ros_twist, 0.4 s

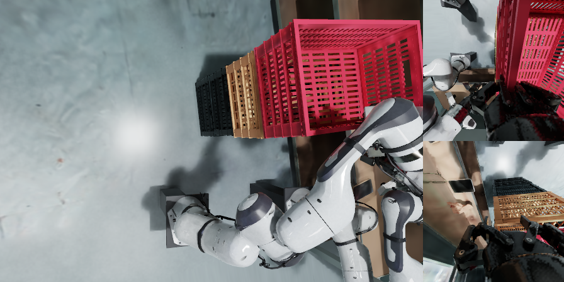R 286 -344 910, 35 3 -94, -4 100 2, 88. L 381 -129 1105, 0 -10 -100, 99 13 -1, 15. Camera 366 614 1901, -3 -30 -95, -1 -95 30

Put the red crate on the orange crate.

right_twist: {linear: {x: 0.000, y: 0.000, z: 0.000}, angular: {x: 0.00, y: 0.00, z: 0.00}}
right_gripper: {position: 0.088}
left_twist: {linear: {x: -0.002, y: -0.003, z: -0.025}, angular: {x: -0.02, y: 0.00, z: 0.00}}
left_gripper: {position: 0.000}
